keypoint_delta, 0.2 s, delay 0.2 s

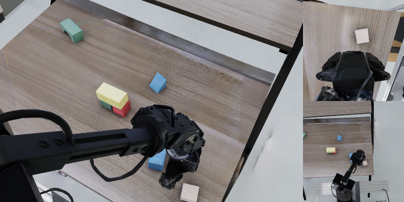R 42 545 197, 0 100 0, -40 0 -92, 55. Camera 592, 0 85 53, 100 0 0

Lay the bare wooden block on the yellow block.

R529509463488501509506501493
